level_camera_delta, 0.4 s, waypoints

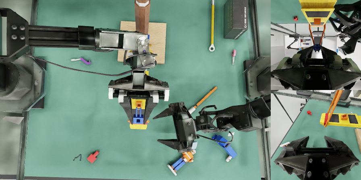R 57 737 -4, -84 53 -12, -18 -6 98, 69. L -8 593 28, -3 52 -85, 100 0 -4, 26. Camera 795, -3 98 17, 100 3 0

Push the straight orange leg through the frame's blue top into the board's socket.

R500500500500500500501 L500487500499500499487
